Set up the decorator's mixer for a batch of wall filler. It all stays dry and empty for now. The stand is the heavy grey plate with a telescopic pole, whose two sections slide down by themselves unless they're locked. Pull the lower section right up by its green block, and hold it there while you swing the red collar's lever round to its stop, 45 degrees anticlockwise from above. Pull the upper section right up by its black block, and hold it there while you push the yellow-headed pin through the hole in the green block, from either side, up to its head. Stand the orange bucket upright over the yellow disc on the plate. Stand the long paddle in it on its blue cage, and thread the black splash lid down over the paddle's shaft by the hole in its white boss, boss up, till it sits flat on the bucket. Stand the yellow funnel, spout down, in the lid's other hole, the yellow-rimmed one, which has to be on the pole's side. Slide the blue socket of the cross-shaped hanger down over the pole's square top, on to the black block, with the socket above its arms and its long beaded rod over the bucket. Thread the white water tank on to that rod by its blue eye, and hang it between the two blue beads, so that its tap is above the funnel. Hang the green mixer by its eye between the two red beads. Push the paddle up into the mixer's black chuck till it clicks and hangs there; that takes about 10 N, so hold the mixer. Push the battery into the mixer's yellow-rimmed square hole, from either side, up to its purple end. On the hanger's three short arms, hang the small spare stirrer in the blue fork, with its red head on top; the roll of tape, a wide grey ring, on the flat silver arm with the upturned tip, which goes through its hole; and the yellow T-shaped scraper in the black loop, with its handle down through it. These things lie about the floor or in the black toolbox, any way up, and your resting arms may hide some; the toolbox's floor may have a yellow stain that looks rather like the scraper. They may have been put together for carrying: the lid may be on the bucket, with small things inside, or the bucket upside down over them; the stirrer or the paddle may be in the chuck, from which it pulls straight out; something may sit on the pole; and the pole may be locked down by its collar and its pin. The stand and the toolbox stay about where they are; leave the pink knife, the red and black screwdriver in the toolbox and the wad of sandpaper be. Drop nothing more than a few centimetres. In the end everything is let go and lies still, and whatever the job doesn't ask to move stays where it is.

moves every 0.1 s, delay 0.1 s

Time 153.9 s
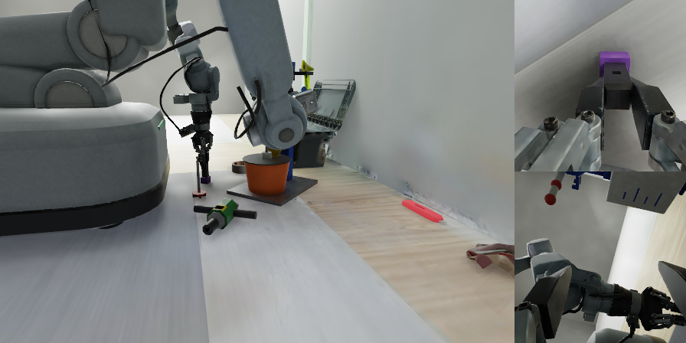C516 R498511460485496599530595508066e485436348 L455570502500600501530499595018e426456578

R457490489505500490494 Le515493503
R467492490503500493500 Le518492503
R482497494501500496500e488499492
R494500497e492501496
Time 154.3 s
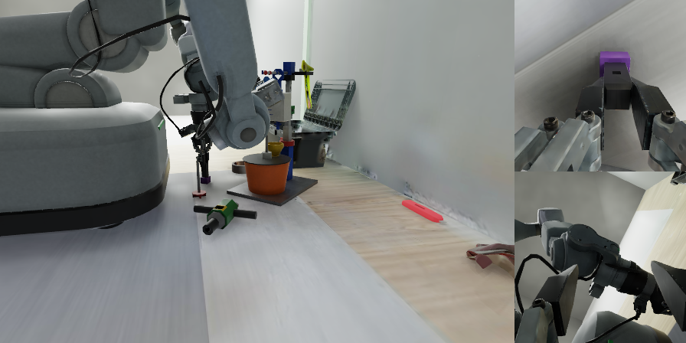C516 R483507456484492598544589514058e479434343 L455570502500600501529499596018e430454579

hold
hold
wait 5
L501486500
L501472500
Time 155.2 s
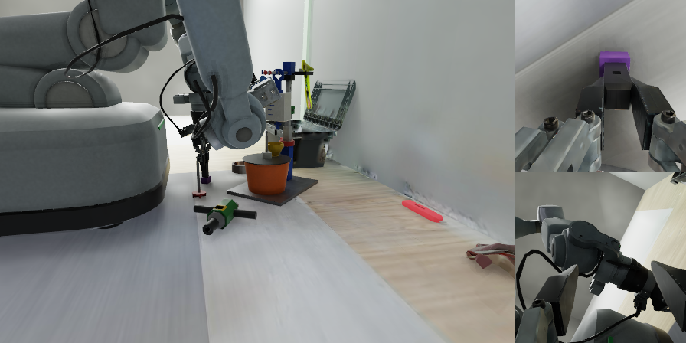C516 R482507456484492598545588514058e477434342 L455569502500600501530499596018e430453580

L505464497493499496490
L507463494486498493490
L506465495481496492490e475454533
L508466492477495490490e469451531
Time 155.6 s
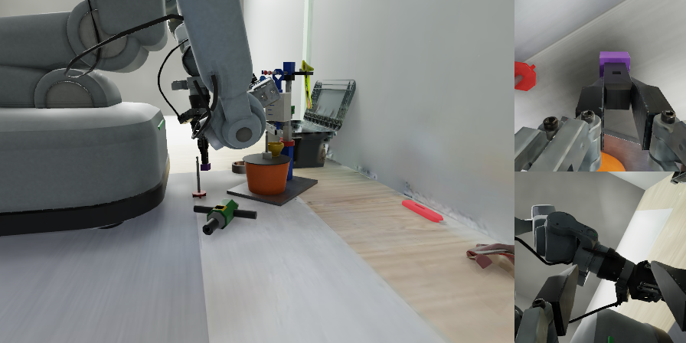C516 R482507456484492598545588514058e477434342 L457556500506599487527511596018e424443587

L507467494476495490490
L504468493476495491490
L505469492476495490490
L506471493475495490490
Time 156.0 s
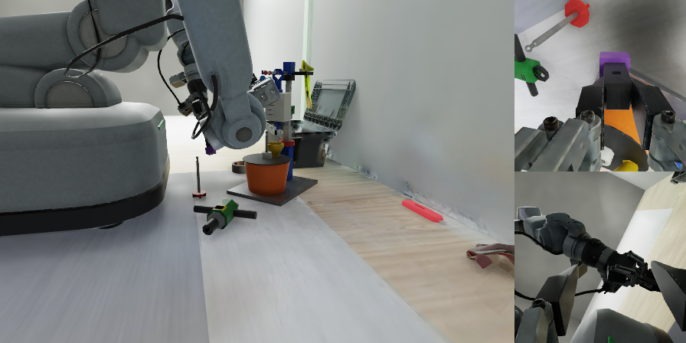C516 R482507456484492598545588514058e477434342 L461541495523585453525542587018e412425597

L505474494476495491490
L506476496477495491490
L506476494476495491490
L506478495476495491490
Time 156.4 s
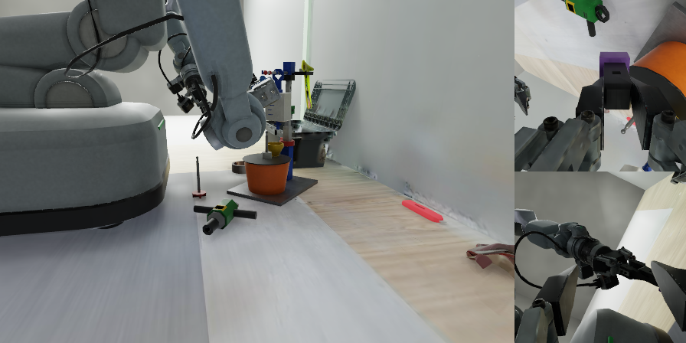C516 R482507456484492598545588514058e477434342 L465527490538557427528568567018e406419598

L506479494476495491490
L507480493476495491490e497528491
L507482493478495492490e497532488
L508482494479494492490
